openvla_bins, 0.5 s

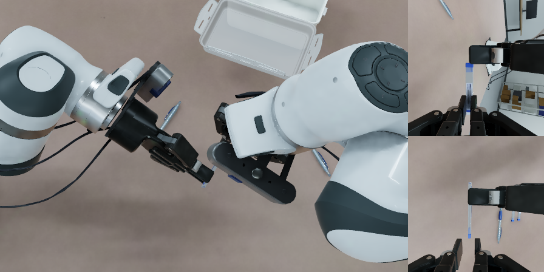R 47 11 688, -34 19 92, -82 -54 -19, 21. L -1 63 674, 80 57 19, 34 -17 -92, 10. Camera 799, 1 -43 -90

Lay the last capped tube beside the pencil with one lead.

167 104 141 133 149 157 174 128 128 128 128 128 128 25
